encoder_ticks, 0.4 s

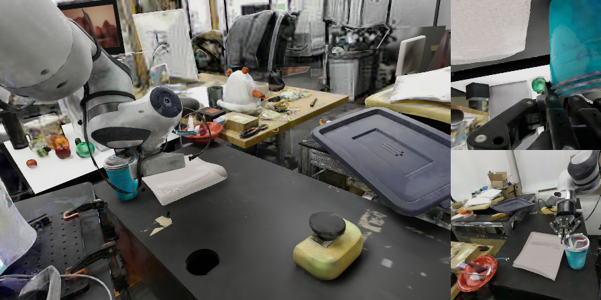R joints -90 56 69 -158 -14 151 -96, 331 158 121, -14 78 -62, -99 -8 13, 7. Camera 224 -651 477, 41 81 -43, 87 -49 -9
1022,2681,2837,254,1884,3767,957,7

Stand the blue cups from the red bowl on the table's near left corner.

1026,2682,2840,259,1884,3760,956,19
